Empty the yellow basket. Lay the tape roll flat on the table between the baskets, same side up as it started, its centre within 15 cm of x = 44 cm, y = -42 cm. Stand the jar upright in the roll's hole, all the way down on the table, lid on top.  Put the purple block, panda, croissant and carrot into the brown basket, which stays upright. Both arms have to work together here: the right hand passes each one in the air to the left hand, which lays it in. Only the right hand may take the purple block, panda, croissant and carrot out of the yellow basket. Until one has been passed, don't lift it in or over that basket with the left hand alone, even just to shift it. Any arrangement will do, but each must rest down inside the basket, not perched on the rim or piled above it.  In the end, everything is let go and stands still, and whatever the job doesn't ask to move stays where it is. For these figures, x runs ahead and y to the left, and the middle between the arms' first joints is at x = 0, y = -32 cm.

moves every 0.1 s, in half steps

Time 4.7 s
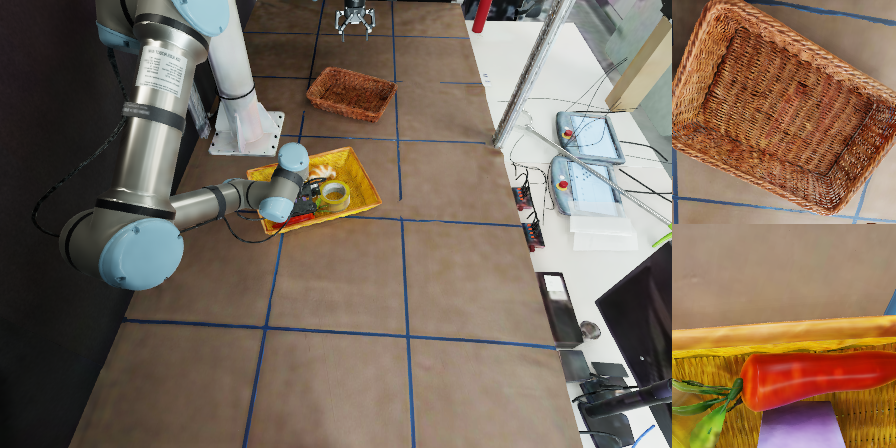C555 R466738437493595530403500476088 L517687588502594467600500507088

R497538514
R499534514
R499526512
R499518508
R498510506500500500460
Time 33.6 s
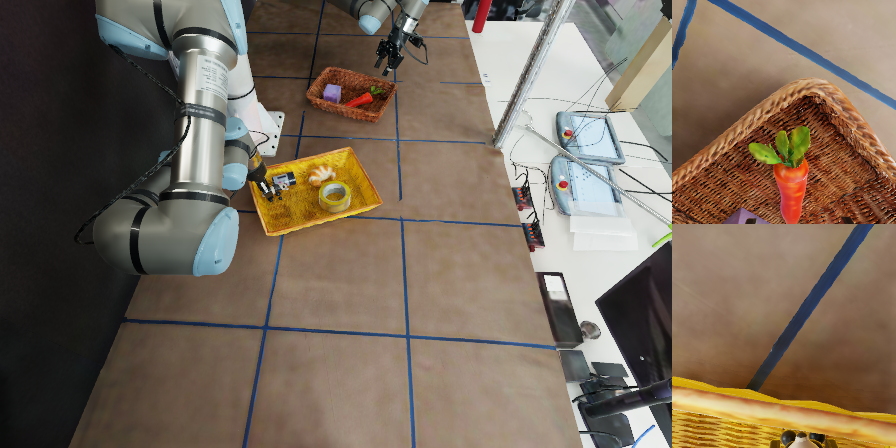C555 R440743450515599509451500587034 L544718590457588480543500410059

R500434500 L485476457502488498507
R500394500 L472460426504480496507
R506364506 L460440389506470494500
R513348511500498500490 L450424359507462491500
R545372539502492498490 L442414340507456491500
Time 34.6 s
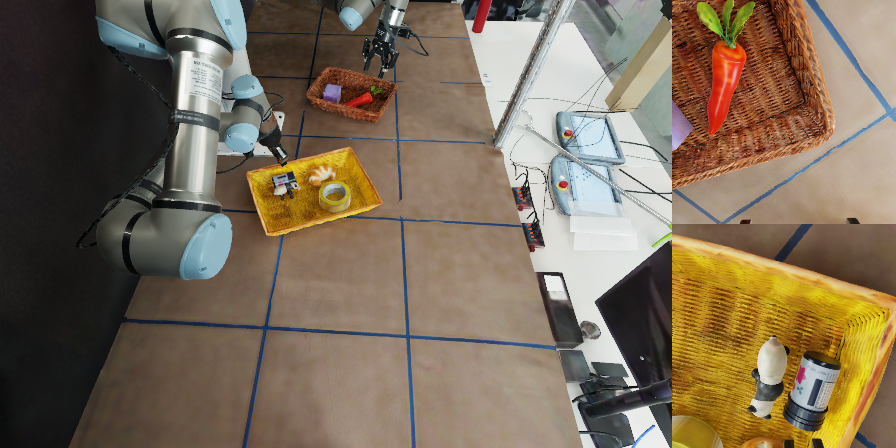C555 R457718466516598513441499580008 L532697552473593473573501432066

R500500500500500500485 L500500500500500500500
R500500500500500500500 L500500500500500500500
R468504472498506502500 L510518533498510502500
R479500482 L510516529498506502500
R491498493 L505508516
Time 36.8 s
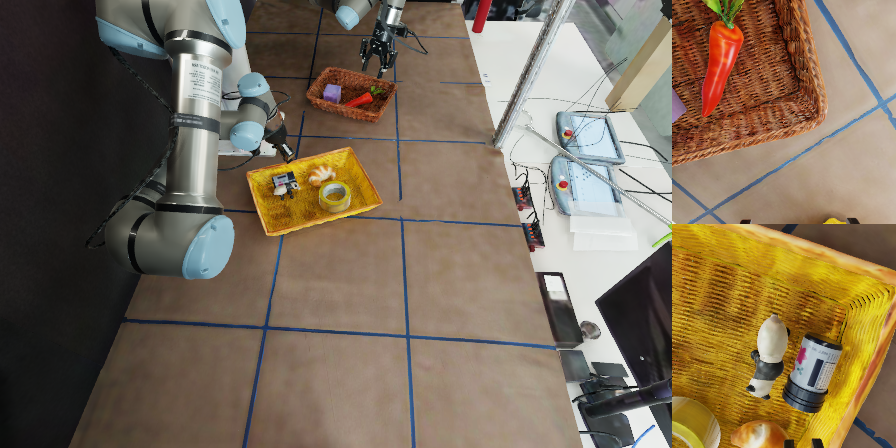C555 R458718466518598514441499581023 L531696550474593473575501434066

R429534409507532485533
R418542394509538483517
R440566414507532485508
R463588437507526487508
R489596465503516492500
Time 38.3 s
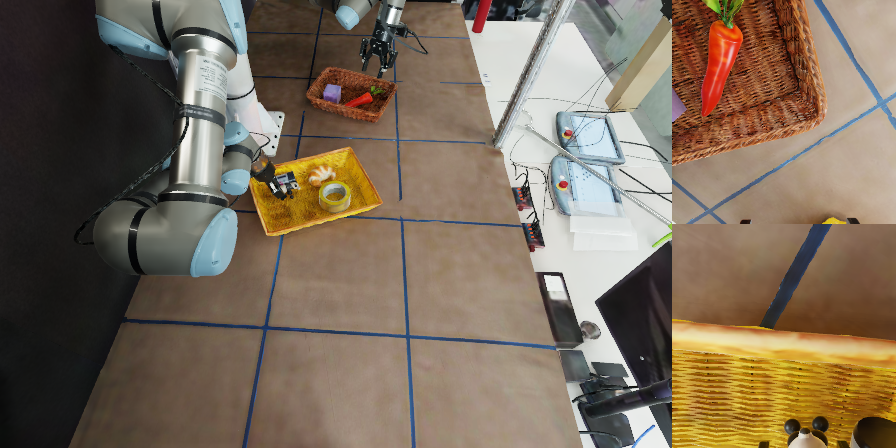C555 R452743452529595513458500591049 L531695550474593473575501434066

R502506502
R500502502500500500460
R500498502500500500460
R500496500500500500460
R498496500
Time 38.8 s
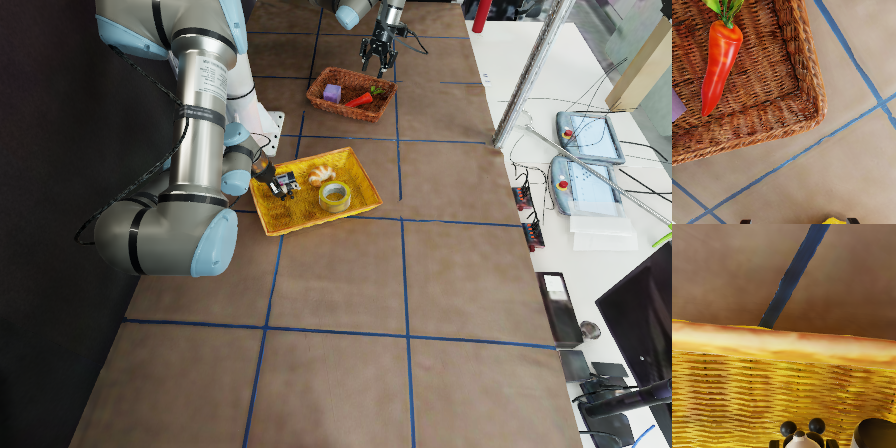C555 R452744453529595513458500591035 L531695550474593473575501434066

R498496500500500500466
R498496500500500500466
R498498498500500500466
hold
hold
hold
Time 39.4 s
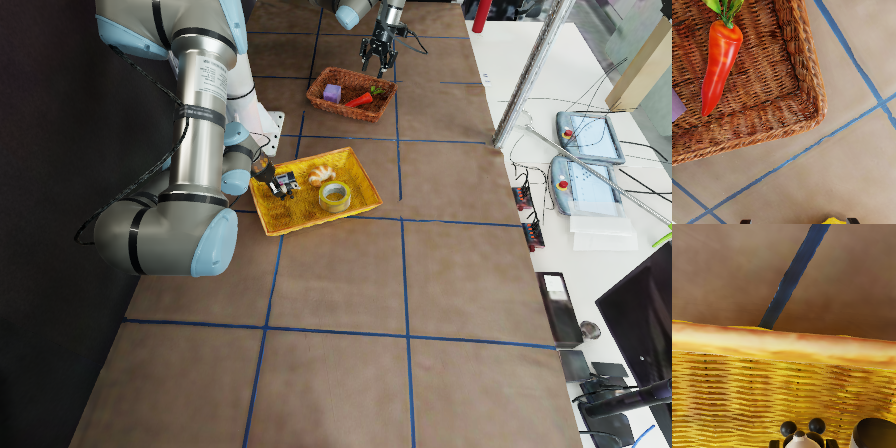C555 R452743453529595513458500591035 L531695550474593473575501434066

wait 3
R502490502 L497498492
R502482502 L495494484502498498500
R500442502 L480478449504490496500
R500406500 L468462416506482494500
R502372502 L458446389506474494500
R506350506498498500490 L450438371505470492500
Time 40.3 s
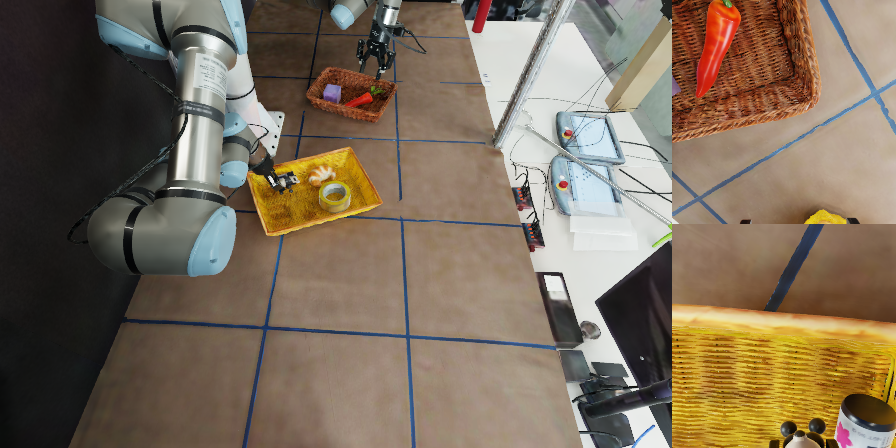C555 R452733453529595514458500591035 L528692541478594473579501439066

R530368530498492500490 L458446389506474494500
R554392552500486500490 L465456410504480496500
R589424586500476500490 L478470441502488496500
R617446614500470500490 L485482465502492498500
R638460634500464500490 L493490482
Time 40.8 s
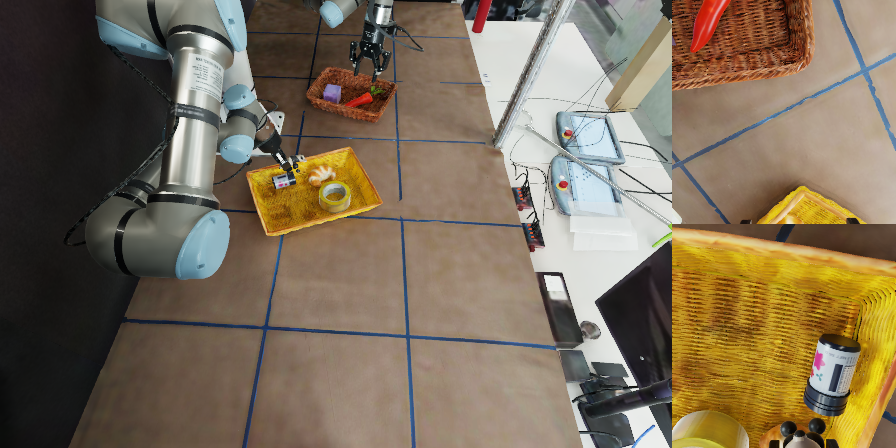C555 R461718462527595516451500587035 L523686529483595473585500447066

R651468645500460498490 L495494490
R660472651500458498490 L498496496
R662472655502458498490 L498496496
R664472656502458498490
R664472658502458500490
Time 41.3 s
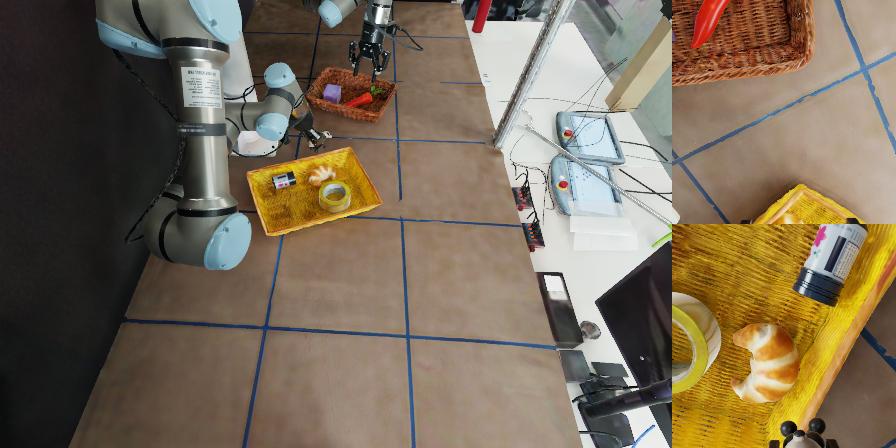C555 R484715484524595522433500575035 L522686528483595473585500448066

R664472658500458500490
R664472658500458500490
R653474649500460498490
R645474640500464498490
R612480608500472498490
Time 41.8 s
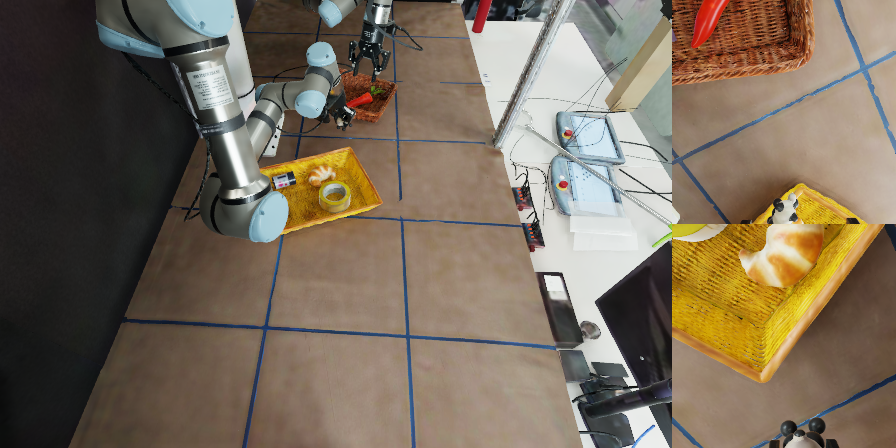C555 R507711507520594526419500559035 L522685528483595473585500447066

R584484578500480500490
R554490548500486500490
R532494528500492500490
R517496515
R509498507
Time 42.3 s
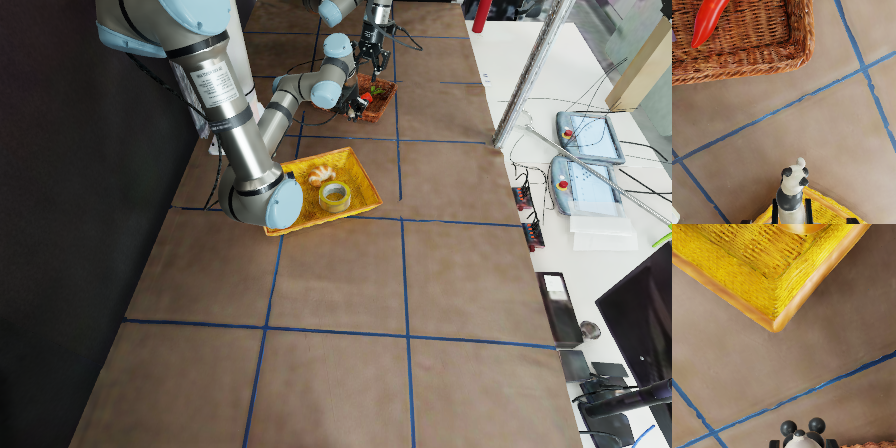C555 R515710515518594528415500553035 L522685528483595473585500447066

R504498504
R504498502
hold
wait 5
L496514500498500498500
L490526499498498496500
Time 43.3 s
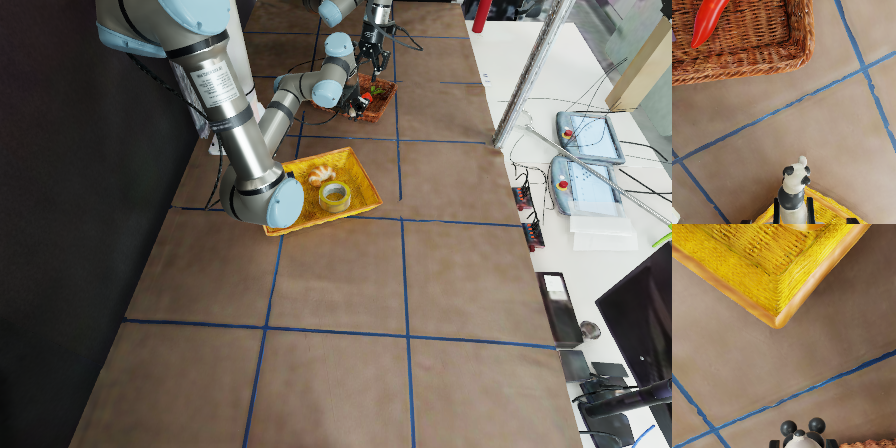C555 R515710515518594528415500553035 L522686528483595473585500447066

L483568485
L476608470
L473632460
L473646456
L477618466
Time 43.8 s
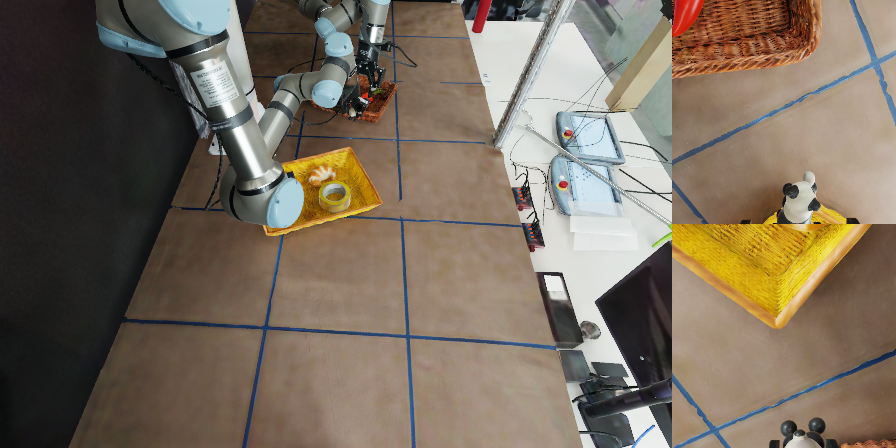C555 R515710515518594528415500553035 L520701524485595472585498448066

L482588473
L489554485500500500460
L493528490500500500460
L496514496500500500460
L498504498
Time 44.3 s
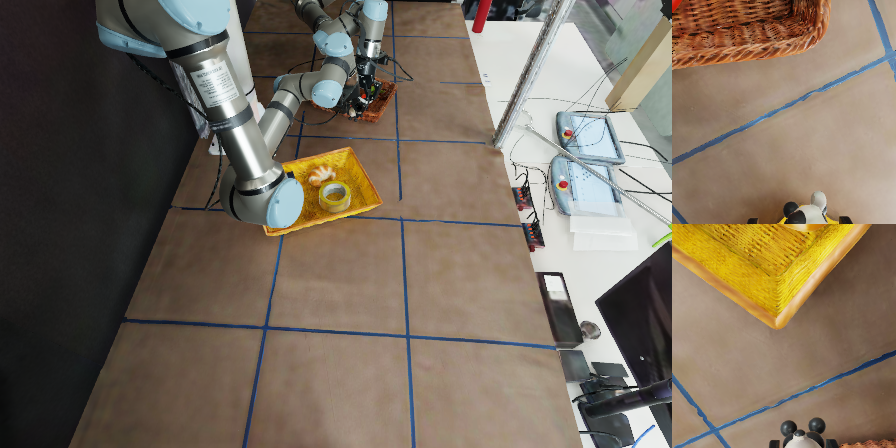C555 R515710515518594528415500553035 L518709522485595472585498448050

L498502498500500500460
L498500500500500500460
L496502500500500502464
L496502500500500502464
L496502500500500502464
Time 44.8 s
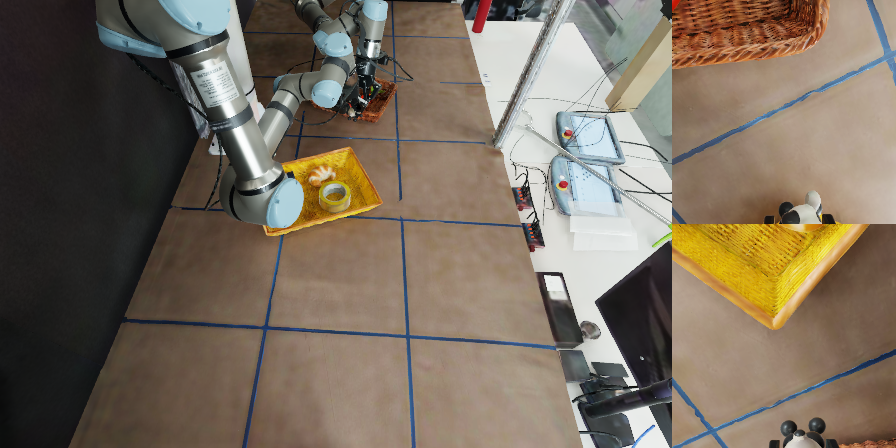C555 R515710515517594528415500553035 L518709522485595472585498448036

L496502500
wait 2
R504498498500500500524
R504498498500500500524
R504498498500500500524
R504496498500500500524
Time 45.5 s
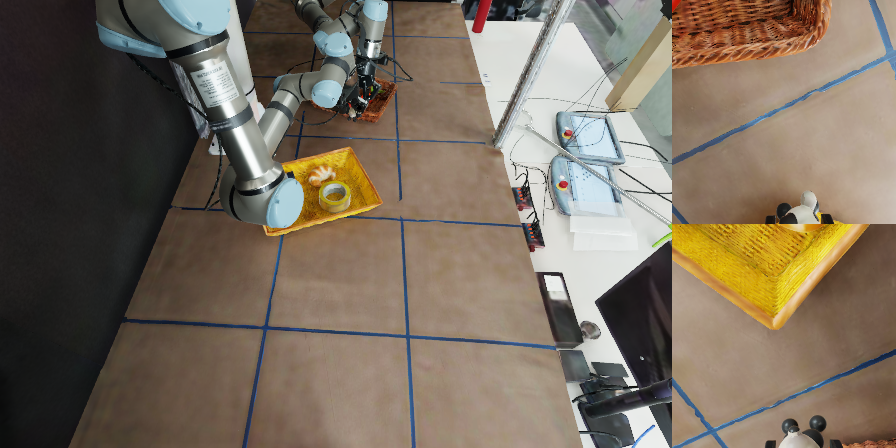C555 R515710515517594528415500553040 L518709522485595472585498448034

R500486494500500500518 L498500500500500500466
R497474492 L498500500500500500467
R491448485 L498500500500500500467
R486426475
R479438455496490500500 L500500506
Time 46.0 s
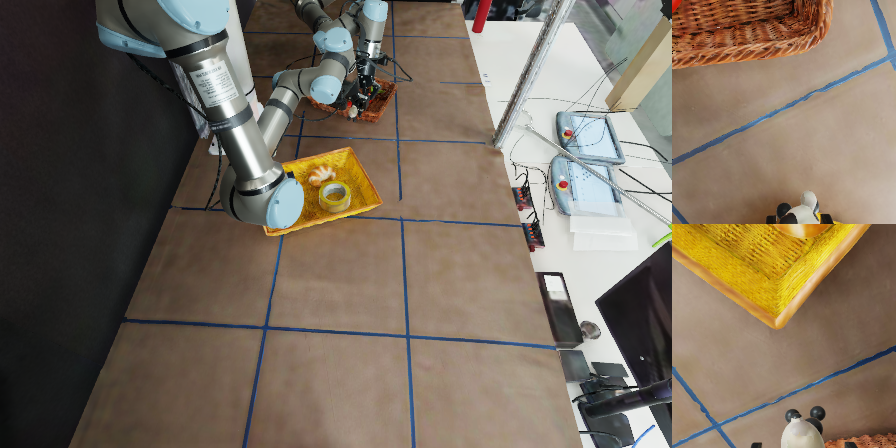C555 R514704514517594528415500553058 L518709522485595472586498448033

R471458436494482498500 L505500512500498500490
R456490395486462499485 L515506547500492500490
R444516360480446499485 L528510580498486500490
R433534328476432502485 L543514625498478500490
R426544309472422502490 L554518656498474502490
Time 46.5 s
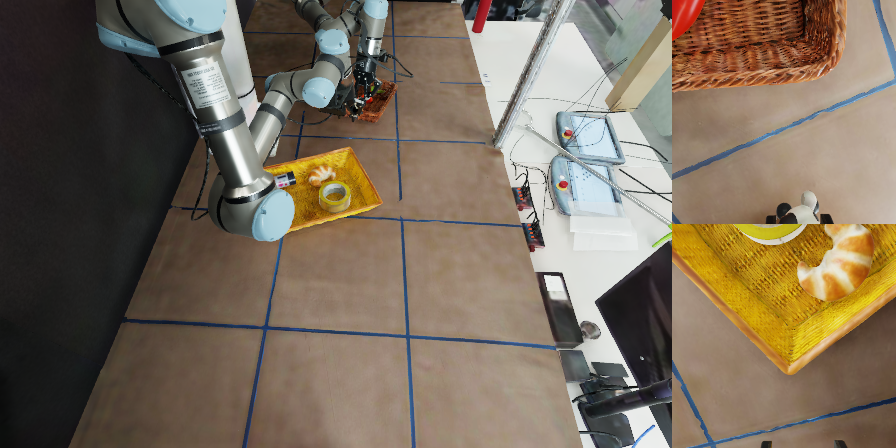C555 R508703497512596524406504534044 L520711531486595471588499453033

R421548297470418502500 L559520680498470502490
R418550291470414502500 L562522692498468502490
R418550287470414502500 L562528692498468502490
R418552285470412502500 L560536688498468502490
R423548297470416502500 L549562653498474502490
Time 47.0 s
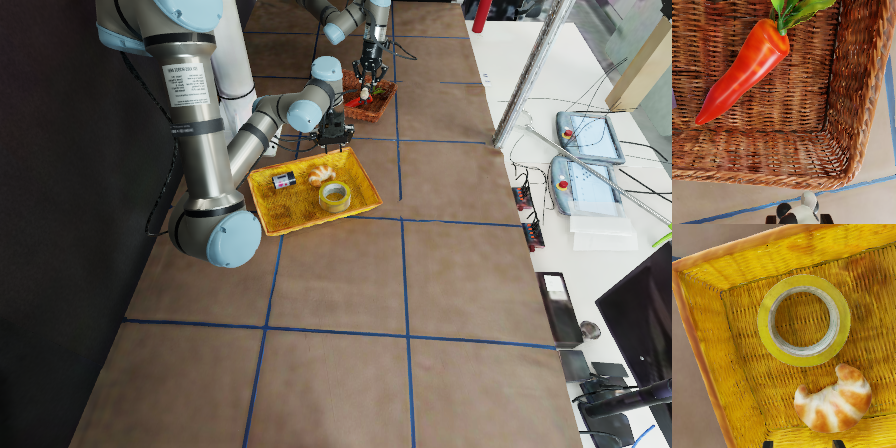C555 R496711466504599511401505489043 L529716558489594469595500467033

R426546307472422502500 L539586621498480500490
R443534350478438502500 L528612578498486500490
R458526389484454501500 L518632549500492500490
R473516432490472501500 L512628527
R483510463494484500500 L505618514
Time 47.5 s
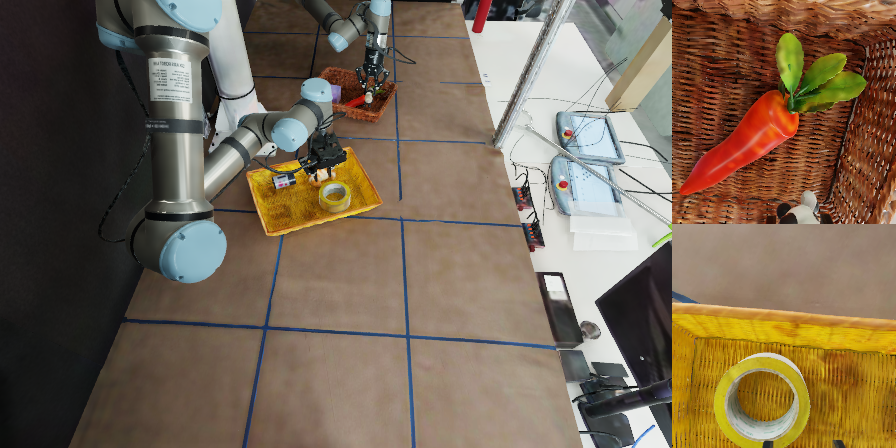C555 R488716444501600501408501460043 L533732570491594467597500474033

R491504481498492500500 L503588508
R495502492 L502560502
R498502496 L502534500
L502518498
L502508498
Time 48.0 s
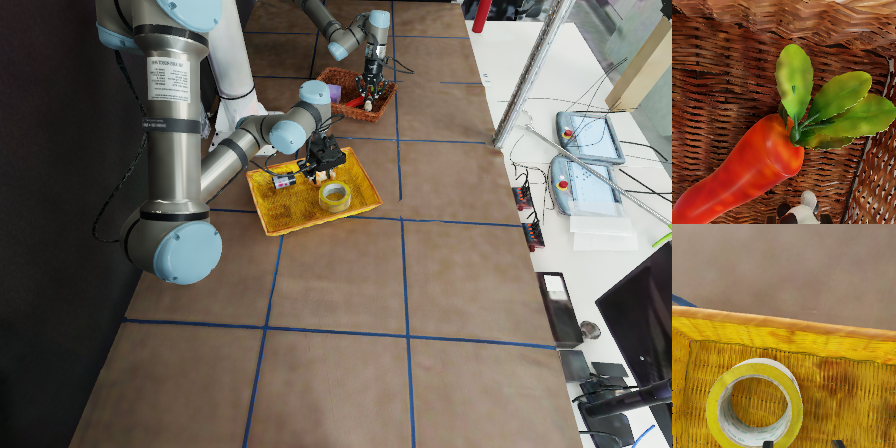C555 R487716443501600500409501458043 L533741571491594468597500474033

L502504498
hold
hold
hold
hold
hold
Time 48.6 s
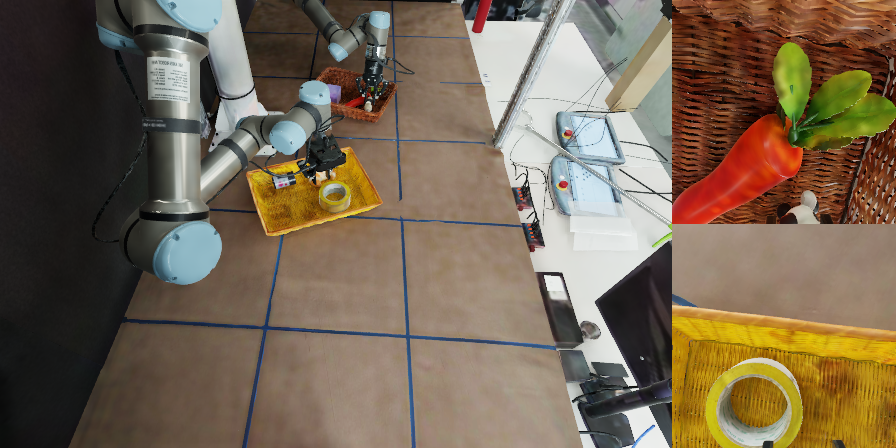C555 R487716443501600501409501458043 L533741571491594467597500474033

R500512500 L500498500500500500522
R500524502 L500498500500500500522
R502568502 L500498502500500500522
R502608502 L500496502500500500522
R502626502 L500486504500500500522
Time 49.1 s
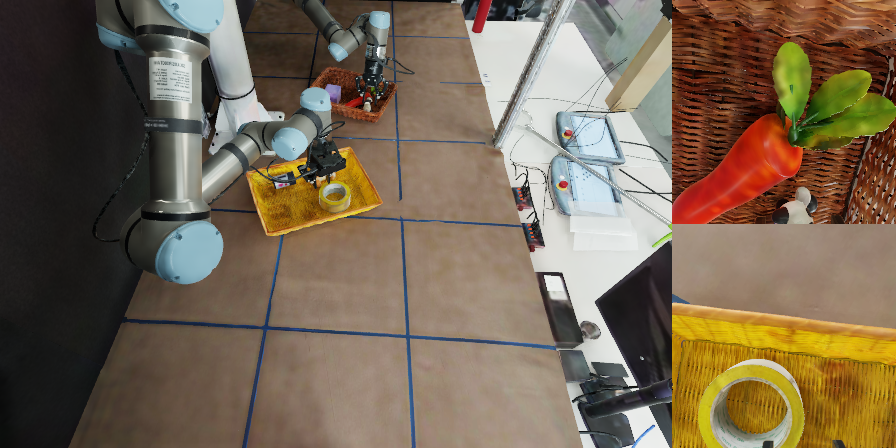C555 R487723443501600501409501458043 L533741571491594467597500474051

R502632502 L501476508500500500507
R502610502 L506432526
R502588502 L511390541
R502566502 L514354553
R502554502 L517330561
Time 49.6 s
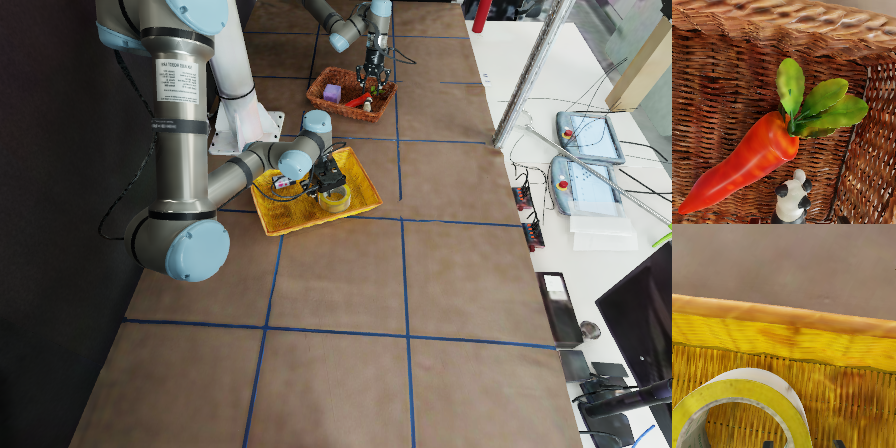C555 R487739443501600500409501458043 L534730574491594467597500474055

R502544502 L514354553
R502540502 L511384543
R502530502 L506426528
R502522502 L503458518
R502512502500500500460 L503478510
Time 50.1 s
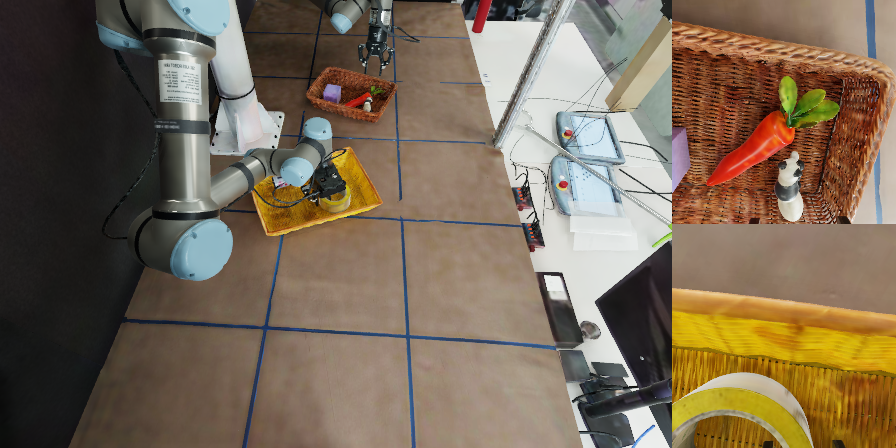C555 R487745443501600500409501458043 L536714580491594467597500474055

R502504502500500500460 L502490506
R502500502500500500460 L502496504
R502496502
R500496500500500500472
R500496500500500500483
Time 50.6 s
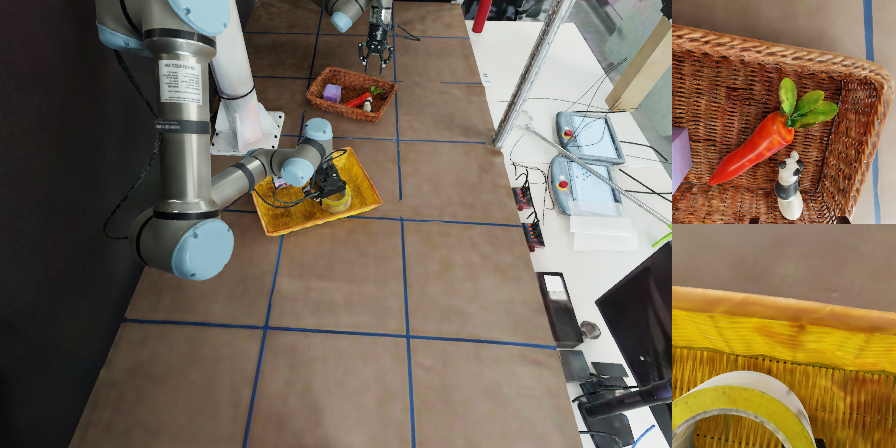C555 R487745443500600500409501458018 L536713581491594467597500474055

R500496500500500500483
R502498500500500500483
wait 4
R500490500
R500480500
R498438500
R498400500
R498370500
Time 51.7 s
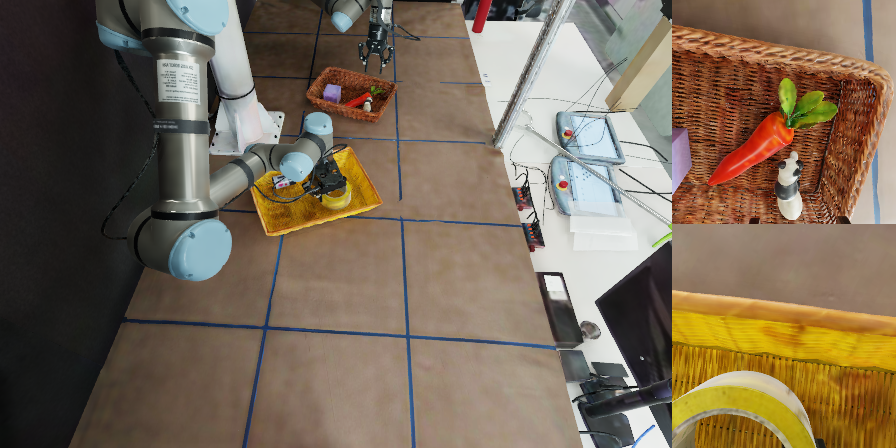C555 R488739443501600500409501458018 L536713581491594467597500474055

R498350504
R506372532
R515400561
R528436610
R541462651
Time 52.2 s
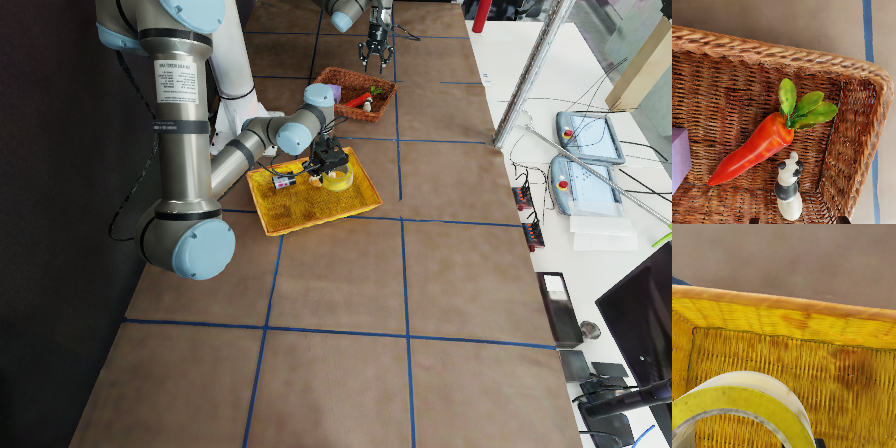C555 R490721450500600500409501458018 L536713581491594467597500474055

R550480683
R553490703
R556494712
R558496718
R558496720
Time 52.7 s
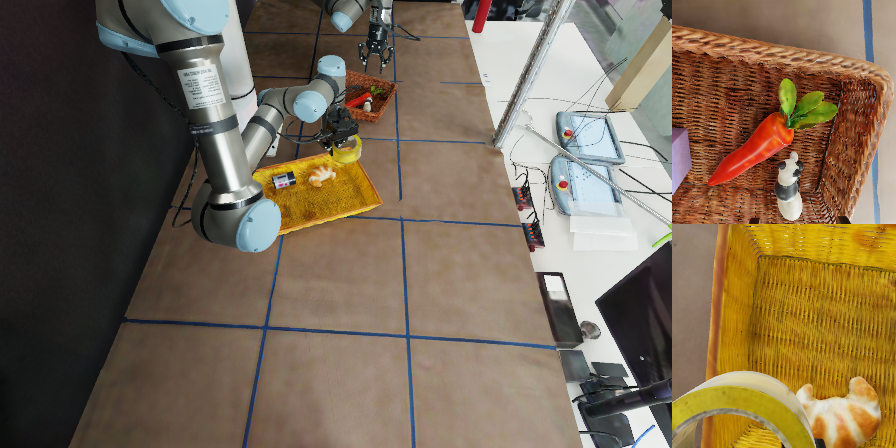C555 R498719480500600500409501458018 L536713581491594467597500474055

R559496722
R556504716
R554512711
R543546673
R534578636
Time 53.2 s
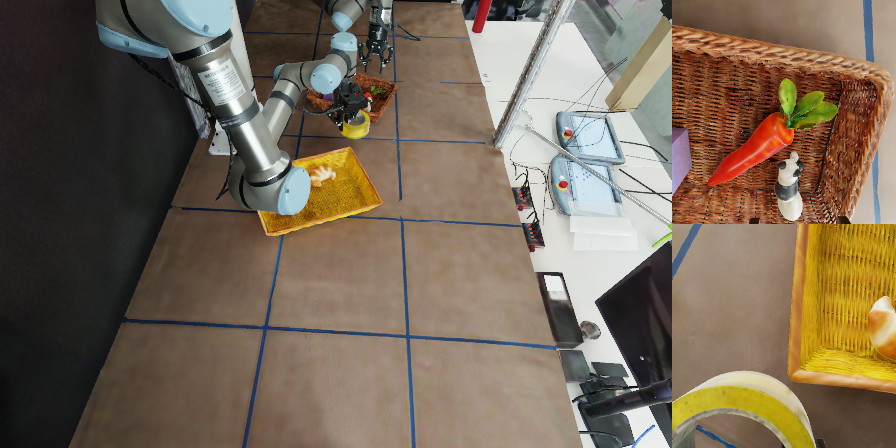C555 R506721511500600500409501458018 L536713581491594467597500474055

R523610591
R512632555
R506632530
R501624514
R498592506
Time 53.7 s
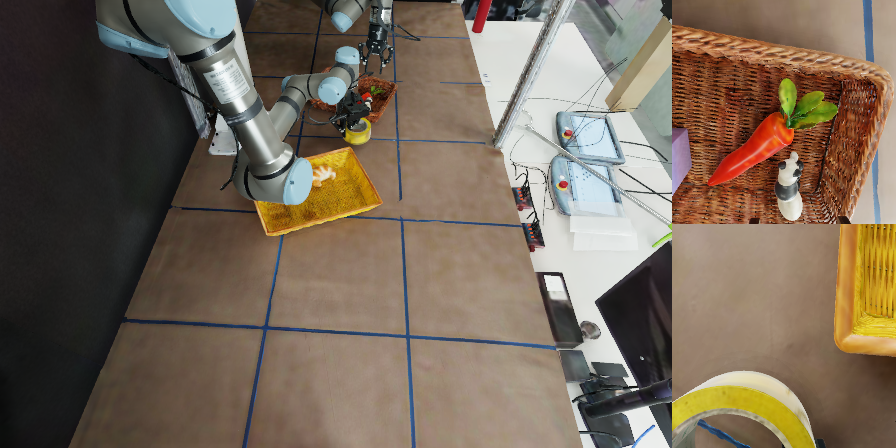C555 R509739520500600500409501458018 L536713581491594467597500474055

R498566502
R498540500
R498524500
R498514500
R498508500
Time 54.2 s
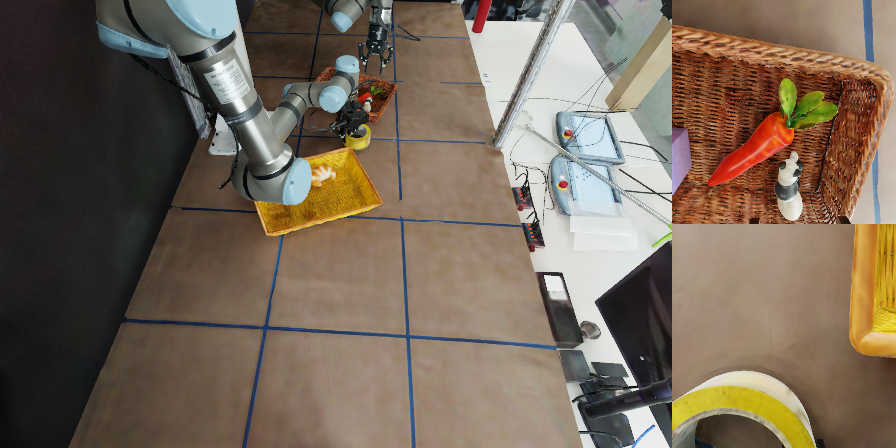C555 R509745520500600500409501458018 L536713581491594467597500474055

R496506500
R496504500
hold
hold
hold
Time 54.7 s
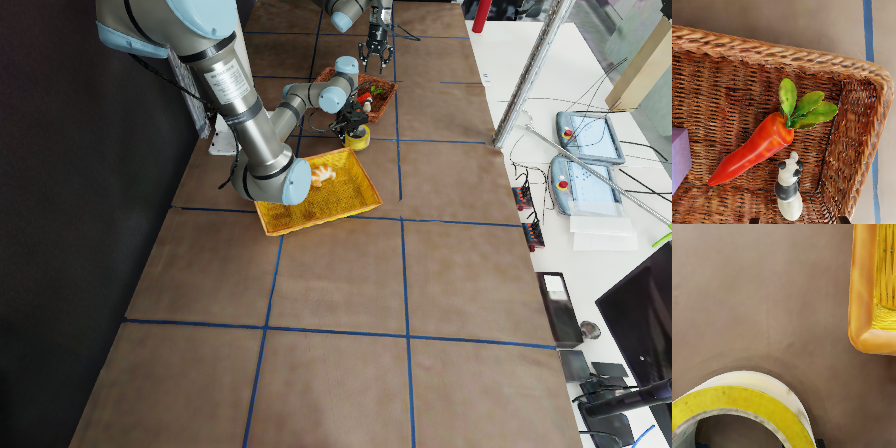C555 R509745520500600500409501458018 L536713581491594467597500474055

hold
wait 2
R502498500500500500524
R502496500500500500524
R502496500500500500524
R502496500500500500524
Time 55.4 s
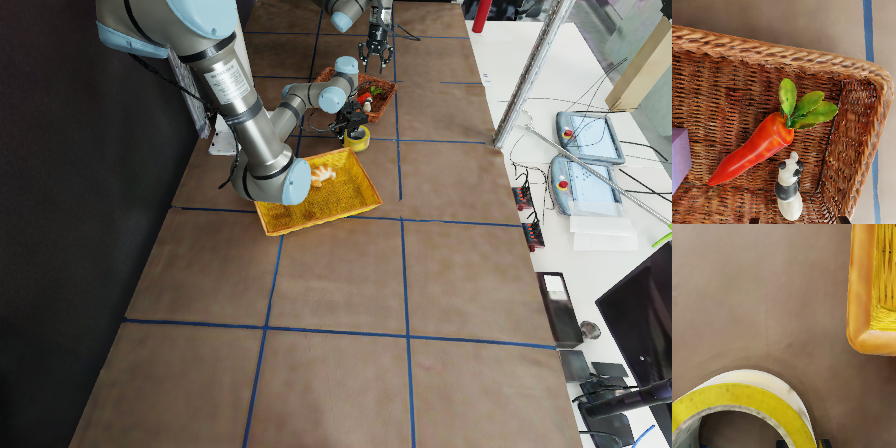C555 R508745520500600500409500458034 L536713581491594467597500474055

R502486500500500500515
R502476500
R500432500
R500392502
R498370498500496500500
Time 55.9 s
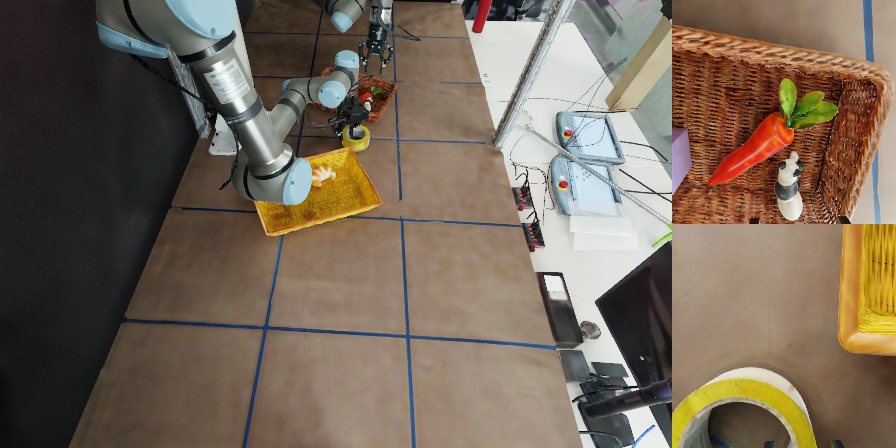C555 R509738520500600500409500458042 L536713581491594467597500474055

R496360494502492500500
R490388471506470502500
R482420449508450503500
R474450422514424505526
R466472398516404505526
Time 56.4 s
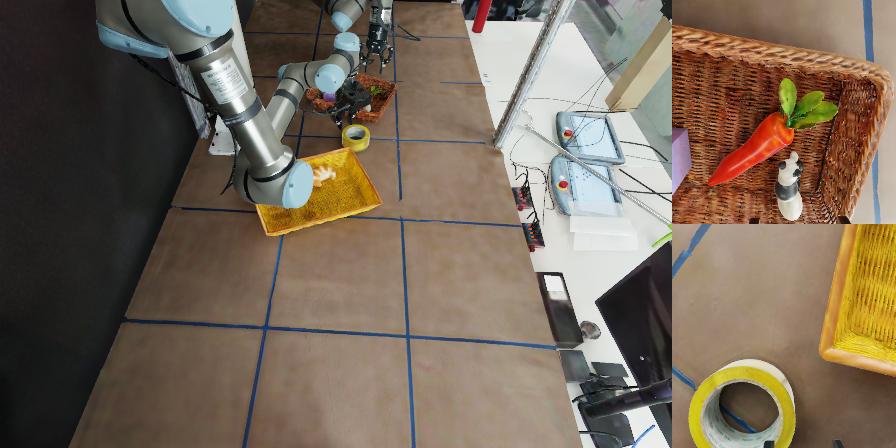C555 R507723514499600503419501442042 L536713581491594467597500474055

R461482385521392507526
R459486377523382506526
R457488373523378506511
R456488371523376506500
R454490371523376506500
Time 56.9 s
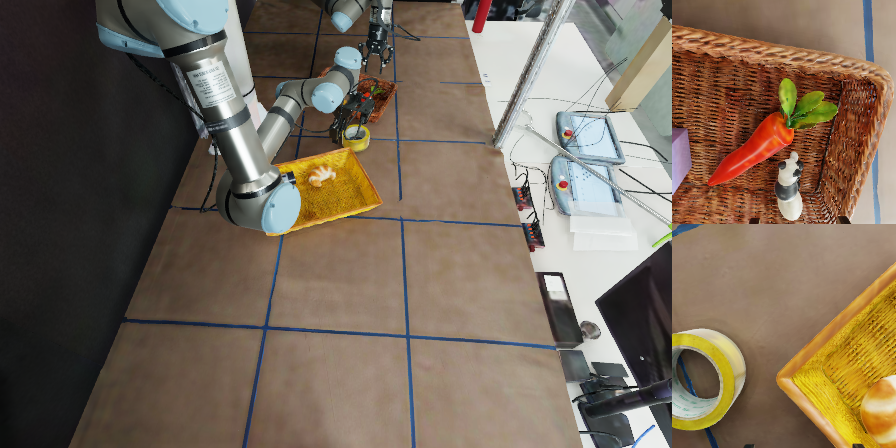C555 R501721496490599511466507406068 L536713581491594467597500474055

R454490369523376508500
R457490375523382508500
R459490383523388508500
R467494406517412507500
R477496430512434505500
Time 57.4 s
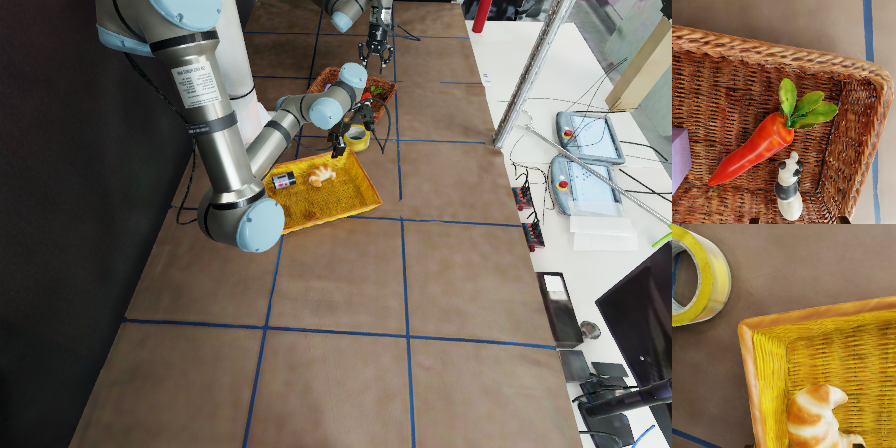C555 R495719478479597513524518405068 L536713581491594467597500474055

R485498457508458501500
R492498475504476502500
R495500486502488500500
R498500494
hold
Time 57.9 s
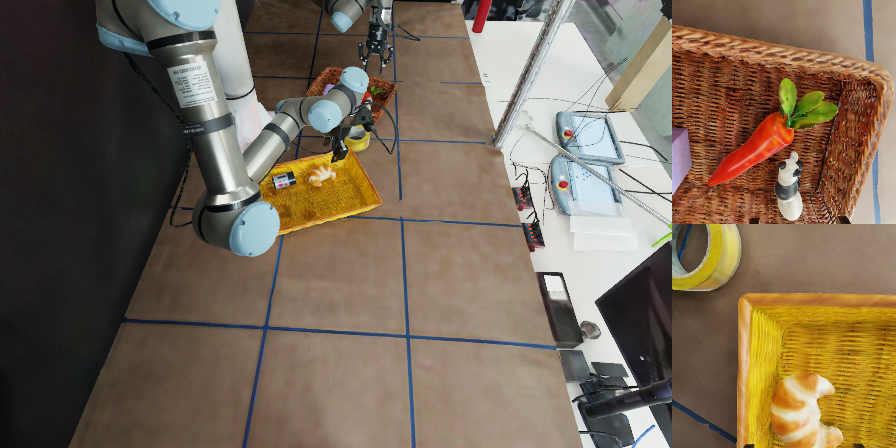C555 R493719474477596512537520409068 L536713581491594467597500474055

hold
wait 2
R496514500500496500500
R492524503500492500500
R480568507500492500500
R471608512500492500500
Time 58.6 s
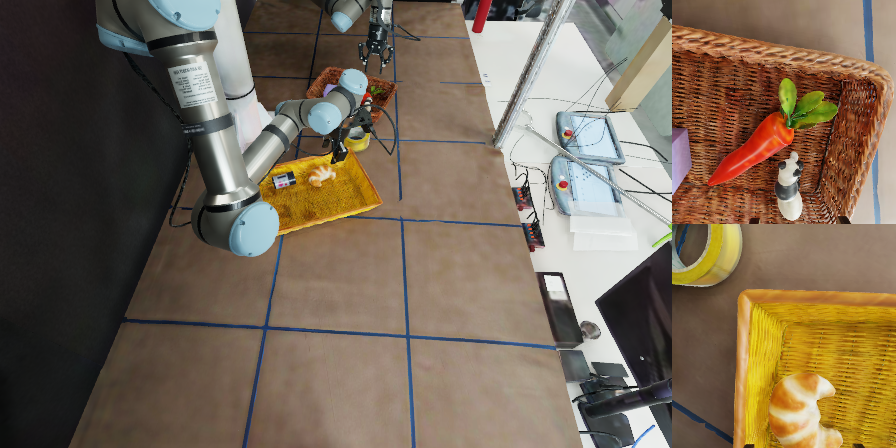C555 R492722474477597512539520410068 L536713581491594467597500474055

R465626515
R463632515
R469610512
R475586510
R480566507
